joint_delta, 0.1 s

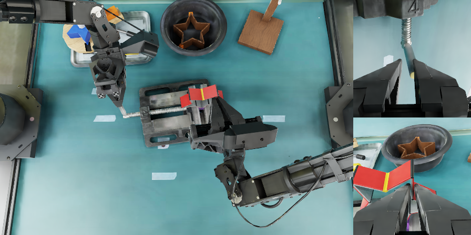R joints 26 26 19 -69 90 146, 26 -73 134, 95 18 -24, 15 -98 -15, 3. L joints 29 9 30 -35 69 36, 41 152 83, -57 -8 -82, -81 -14 57, 12. Camera -139 0 674, 23 2 -97, 0 -100 -2

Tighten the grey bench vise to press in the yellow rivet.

R500500500500500500497 L505501494508496502514
